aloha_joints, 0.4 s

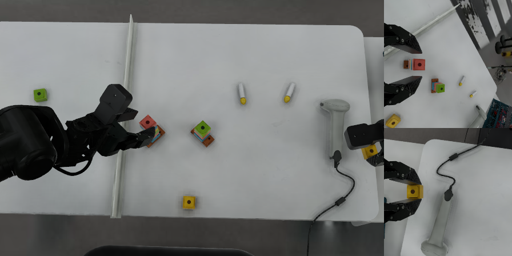R joints -64 -63 86 -68 7 -5 55, 413 -484 67, -1 0 -100, 98 19 -1, 31. L joints -67 58 -83 -113 75 35 17, 453 105 153, 45 -44 -78, -68 -73 1, 54. Camera 116 -23 1155, 31 1 -95, 2 -100 0
[-1.172, 1.013, -1.453, -1.969, 1.317, 0.616, 0.295, 0.55, -1.124, -1.108, 1.506, -1.180, 0.121, -0.085, 0.954, 0.32]

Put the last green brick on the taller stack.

[-1.173, 1.066, -1.416, -1.908, 1.434, 0.627, 0.334, 0.57, -1.179, -1.164, 1.493, -1.430, 0.155, 0.020, 1.036, 0.19]
